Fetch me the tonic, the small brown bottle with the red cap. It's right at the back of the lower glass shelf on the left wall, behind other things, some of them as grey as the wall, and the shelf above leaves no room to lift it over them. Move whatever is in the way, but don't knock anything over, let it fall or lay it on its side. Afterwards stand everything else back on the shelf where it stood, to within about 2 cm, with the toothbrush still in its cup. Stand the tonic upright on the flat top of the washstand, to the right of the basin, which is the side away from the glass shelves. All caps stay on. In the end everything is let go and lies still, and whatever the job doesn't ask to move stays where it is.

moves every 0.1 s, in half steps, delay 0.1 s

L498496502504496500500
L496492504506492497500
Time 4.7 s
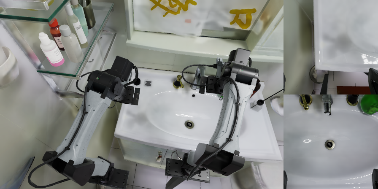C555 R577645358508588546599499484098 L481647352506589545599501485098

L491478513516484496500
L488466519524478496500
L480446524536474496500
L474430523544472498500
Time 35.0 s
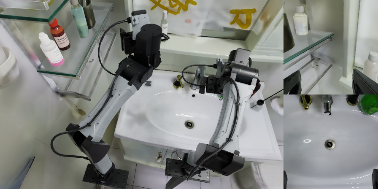C555 R577645358508588546599499484098 L488589388459501591591502541061

L440478464504476498495
L430488465502476498495
L422496461500474500500
L418504462498474500500
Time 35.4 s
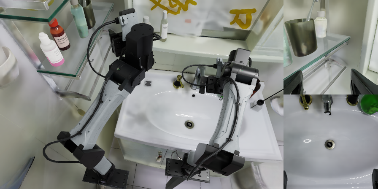C555 R577645358508588546599499484098 L476584379450500586586499550056

L420512466498476502500
L448516485496482502500
L457514490496480502500
L459514494494476503500
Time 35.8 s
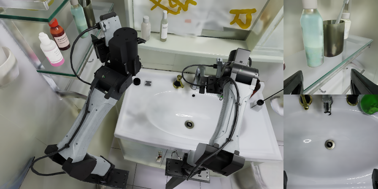C555 R577645358508588546599499484098 L465583373442499581581497558056

L449516495494470505500
L441512492496468502500
L441510492496468502500
L447510495494470503500
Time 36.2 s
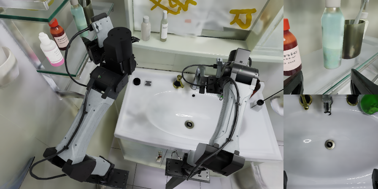C555 R577645358508588546599499484098 L457584371433499574574498567056

L458512500494474503500
L466510505494478503500
L473508507496482502500
L477508510496484502500
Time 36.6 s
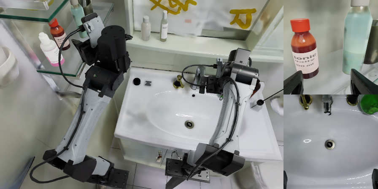C555 R577645358508588546599499484098 L449584369425500566566499575056

L481508512496484502500
L483508514496486502500
L485510516496486502500
L486510519494488503500
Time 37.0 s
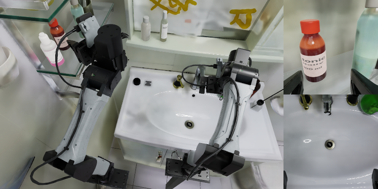C555 R577645358508588546599499484098 L446584368421499562562497579056

L490512521494490503500
L496512520494492503500
L500512522494494503500
L502512522492494503500
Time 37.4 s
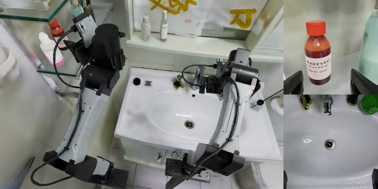C555 R577645358508588546599499484098 L444584368420499560560497580056

L502512522494494503500
L502510522494494503500
L502506518496496502500
L501500508
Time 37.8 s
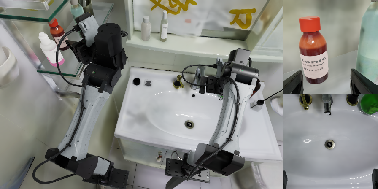C555 R577645358508588546599499484098 L444586370419500559559500581056

L498494498
L498494496
hold
hold
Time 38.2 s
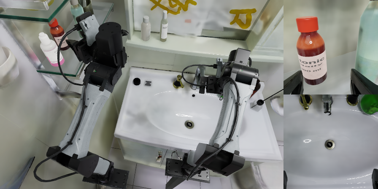C555 R577645358508588546599499484098 L444585370418500558558500582056

hold
L490500501500494500500
L480500500500490500500
R500500500500502502500 L464500502500484500500
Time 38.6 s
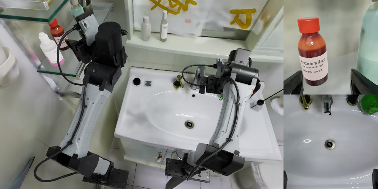C555 R577645358508588546599499484098 L443585370417500556556500583056

L456500504500478500500
L451500509500476500500
L451504513498476500500
L457504514498478500500
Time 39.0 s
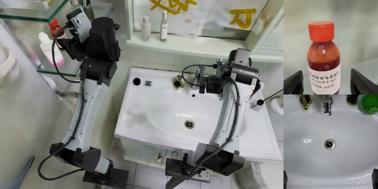C555 R577645358508588546599499484098 L434585371410500544544500590056

L463504514500482500500
L475504511500486500500
L485502508500490500500
L495502507
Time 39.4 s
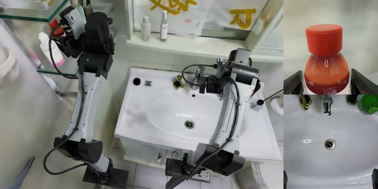C555 R577645358508588546599499483098 L428585373407500536536500593056

L496502504
hold
hold
L500502504
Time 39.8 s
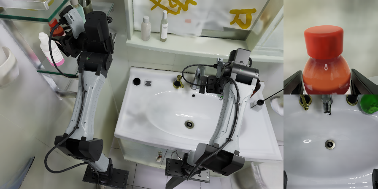C555 R577645358508588546599500483098 L428585373406499534534500594056

L500502504
L500502504498502500472
L500502504498502500472
L498502502498500500487
L500500502500502500487
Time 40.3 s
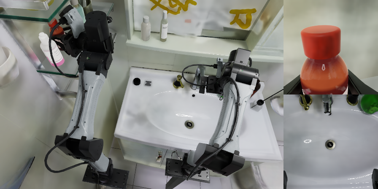C555 R577645358508588546599500483098 L428585374406500534534500594042

L506494501500506500487
L514488499500508500490
L532486495500516500490
L549486491502524500490
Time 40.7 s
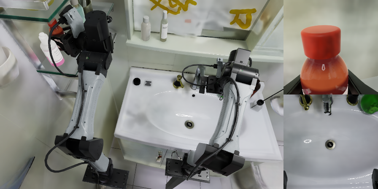C555 R577645358508588546599500483098 L428585373406500534534501594042

L565488488502534500490
L570488479504538498490
R496492500502498500500 L572486475504538498490
R494482501504494500500 L574486479504538498490
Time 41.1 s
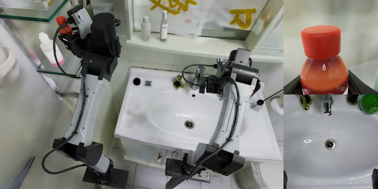C555 R577645358508589546599500483098 L437583372412500547547502588042

R480468504510486499500 L577492488504538498490
R469456509516476496500 L578496492502540498490
R455452509520466496493 L578500494502540498490
R441448510524456498493 L578500494504540498490
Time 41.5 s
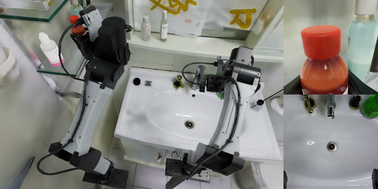C555 R575641358506586550599501487097 L449581371422500563563502578042

R431446509526452497493 L578502494504540498490
R426442505530448499500 L578500496502540498490
R426442503532446501495 L580504498502540498490
R428444505534446503500 L580508498502540498490
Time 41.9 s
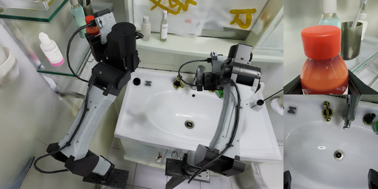C555 R566635360492580559599503511087 L463582371437500577577502563042

R428446507534446503495 L578524498502544498490
R426446505535444505500 L574536501504548498490
R426446503535444507495 L568546499502554498490
R424446503537444508500 L566550499502558498490
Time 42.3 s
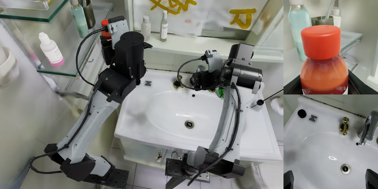C555 R558629362474571565594504534081 L474588372453501588588501547042

R426446503535444511495 L566548499502562498490
R426448499533444511500 L566548499502564498490
R424450501533444513495 L564548502502564498490
R424456503530444515500 L560548502502564498490
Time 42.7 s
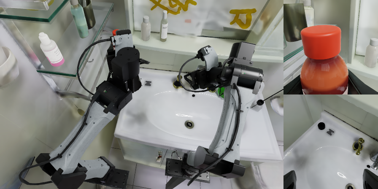C555 R550624363456561566585503553076 L481595373476501597597501524042

R424458505528444517495 L558548500502564498490
R426456505528444519500 L560548498502566498490
R424454501526446522495 L564548494502566498490
R422452500526446522500 L567550491502568498490
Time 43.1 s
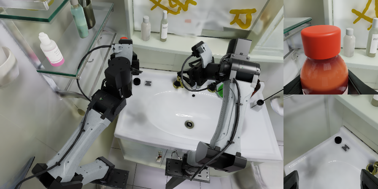C555 R540618365433548557567504574070 L487605375506502600600500494042

R420452500524446524495 L569554487500568498490
R422454500524448524500 L571556485500566498490
R443466496518462518500 L556536480502550498490
R449468495516468517500 L554530479502544498490
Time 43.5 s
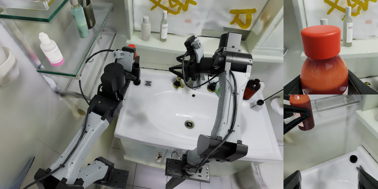C555 R530614366417535543548505588065 L495615376532504595595499468042

R451468495516472515500 L546524477504540498490
R451470495513472513500 L540528480504536498490
R457476496509476511495 L536528480502530498490
R464480498509480511495 L534522479502526498490
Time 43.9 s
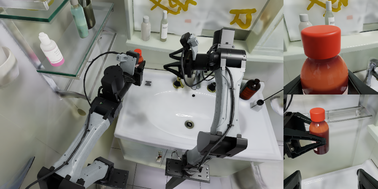C555 R524611367411529535537503593063 L500618375546503589589499454042

R467484495507484509500 L528516481502520498490
R471488493503486508500 L524516484502518498490
R475494494499488508500 L521516486500514498490
R476494498501488506500 L521516488500514500490
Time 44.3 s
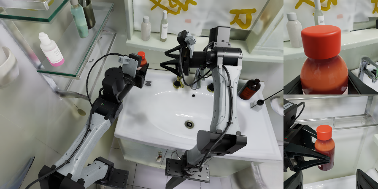C555 R521608367408525531532500595061 L503620374552502586586498448042

R476496498501488506500 L523516488500514500490
R476498500501488506500 L523516490500514500490
R482496498501492506500 L519516490498510500490
R485498495498494504500 L517514490498508500490
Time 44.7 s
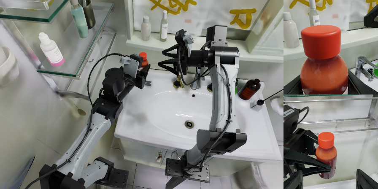C555 R519608368407523528529499596061 L504620374554501584584498446042

R487502493496494504500 L513512491500508498490
R489504493496494502500 L511512491500506498490
R489504493498494502500 L513512491500506500490
R489504493498494502500 L513512491498506500490
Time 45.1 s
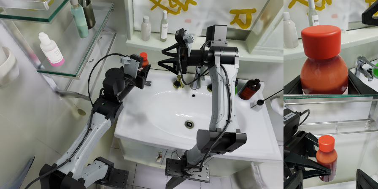C555 R518608368407522528529500596061 L504621374555501584584498445042

R491504495 L509508491
R494504499 L509504491
L505500493
L503494494
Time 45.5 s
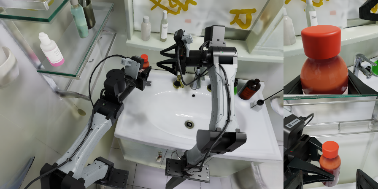C555 R517608367406522525526501596061 L505623373556503583583498444042

L500494496
L500494496
L498494496
L498494496
L498496498
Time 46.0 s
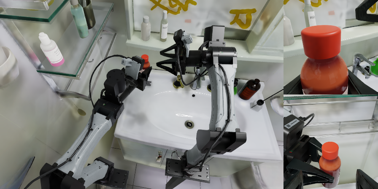C555 R517608367406522525526501596061 L506622373557502582582498443042

hold
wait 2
R492502501
R482504504
R468510503
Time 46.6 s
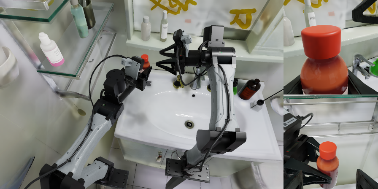C555 R516609369405521524525499597061 L506622373557502582582498443042

R460510500494504499500
R473504493492506499500
R478502496490510499500
R478500502494510499500
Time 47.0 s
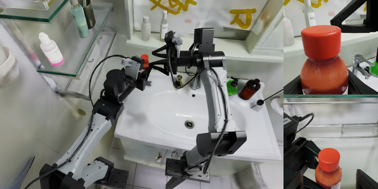C555 R510611369405520522522498597061 L506622373557502582582498443042

R474502501492510497500
R486500501492510497500
R490498503496510496500
R492496503498510498500
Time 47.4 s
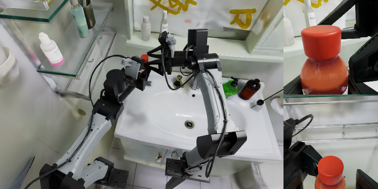C555 R505612370405520522523501597061 L506622373557502582582498443042

R490496503500508498500
R490498501498508498500
R492494501500508498500
R494496501498508498500
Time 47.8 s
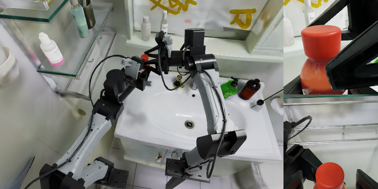C555 R502612371405520522523501597061 L506622373557502582582498443042

R498494502500508498500
R502496502500508498500
R504496502500508498500
R504496500500508498500
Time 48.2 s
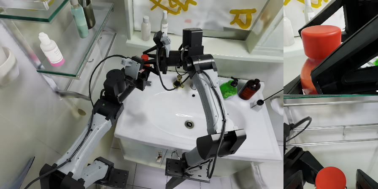C555 R501612371405521522523502597061 L506622373557502582582498443042

R504494500502508498500
R504494500502508498500
R504492498502506498460
R502494498502504498460
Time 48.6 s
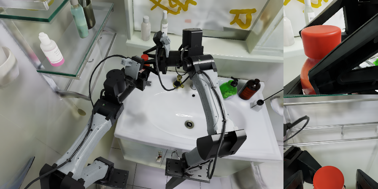C555 R501612371405521524525502597050 L506622373557502582582498443042

R502496498500502500473
R500496498500500500485
R500496498500500500485
R500498498500500500486
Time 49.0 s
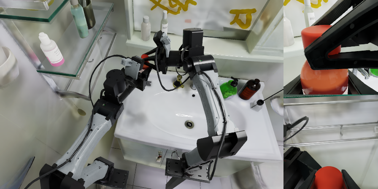C555 R501612371406522526526501596027 L506622373557502582582498443042

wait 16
L500500498500500500531
L500500498500500500531
R500496500 L500500498500500500519
R502496502
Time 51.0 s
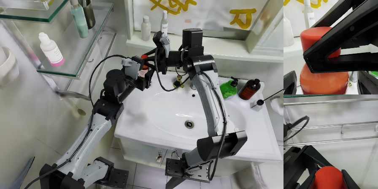C555 R501612371406522525526502596027 L506622373557502582582498443072

R502496502 L495500490
R502496502 L490500485
R502496502 L481502472
L474510462
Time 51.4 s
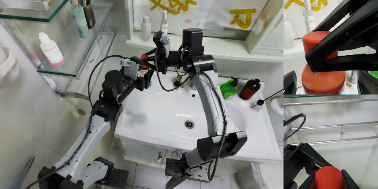C555 R501612371406522525526502596027 L505620371557500582582498443072

L472512463
L472512465
R512498499 L482514476
R524496496 L486516483
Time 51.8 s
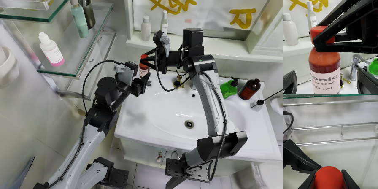C555 R501611370406522525526501596027 L500619363556499583583499444072

R549492487502502500490 L493518495
R569488483504504500490 L498518500494502503500
R578494478508510501490 L500518504494502503500
R578498474514512501490 L500518504
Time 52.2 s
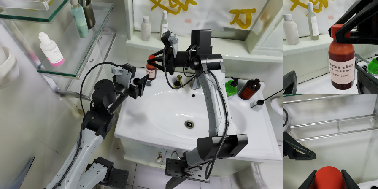C555 R512611370408524531533505594027 L499619362556499583583499444072

R575512470510514501490 L500516504
R576530474504516502490 L501516512
R577544484500520502490 L502512518
R577548486498522502490 L505512526496498502500
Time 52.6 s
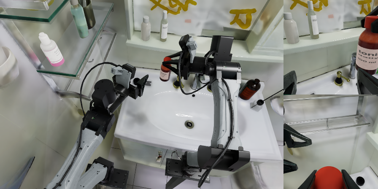C555 R526612366413522544545500589027 L499621363557501582582498443072

R551536489498514502490 L504506522
R549536487500516502490 L511498533502494500500
R559542486498520502490 L518490544504490500500
R569546487498524502490 L523492554502486500500
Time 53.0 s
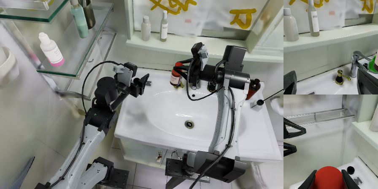C555 R537617364420522556557500582027 L500623367556502583583498444072

R569544487498524502490 L532486563502480500496
R565546488498524502490 L537472571506474497500
R565546488498526504490 L540470576506470497500
R541536492498516504490 L522476556506474497500
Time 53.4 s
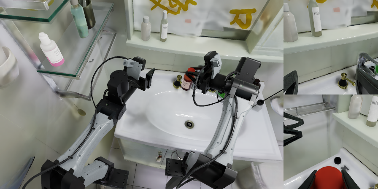C555 R549622362431523569571500570027 L508625378549504587587498451068

R539534492500516504490 L520476556506472497500
R548538493500518504490 L526470562506470497500
R559544490498524504490 L540472574506466497500
R542536494498516504490 L526480556504472498500
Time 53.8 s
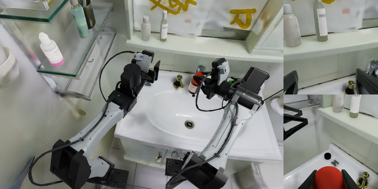C555 R557626360441522578580499560027 L514625388539504592592499461068

R542536494498518504490 L522480556504470498495
R550540493498522504490 L526472564508470497495
R559546490497528506490 L540474574508468495500
R542540494495518509490 L525488554504476498500
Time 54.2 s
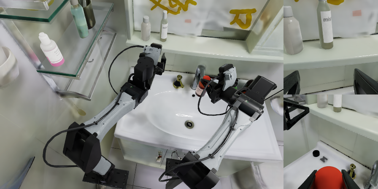C555 R564629359451521584586496551027 L518624397529503596596500471064

R548544493495522511490 L521488552504476498500
R563552492495530509490 L522474558506476497500
R559552490493530511490 L526476556506480497500
R563556490491532513490 L521490550502482500500
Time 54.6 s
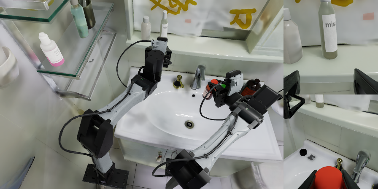C555 R574633357465520592593495537027 L523624408517502598598500483064

R571558489493536513490 L517494549500486500500
R567558489493534513490 L516488541502488498500
R567562489491534515490 L511490531502490498500
R573564489491538515490 L505492526502492498500
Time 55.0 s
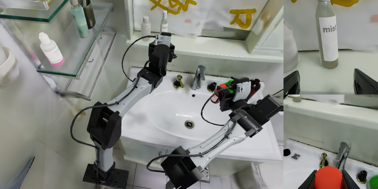C555 R584638355481519596598494520027 L525624414513503599599500487064

R569562489491536515490 L504492522502494498500
R571564487491538515490 L506492516
R577566486493538515490 L503494512
R575566485493538515490 L503494510
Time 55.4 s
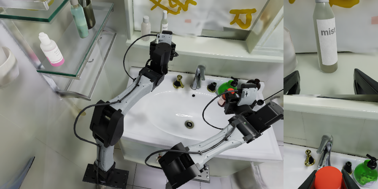C555 R594643354496519598600495505027 L526624415513502599599500487064

R577570484493538515490 L503494510
R583574484493540515490 L501494510
R585578484494540517490 L501496508
R587584483494540519490 L501500506
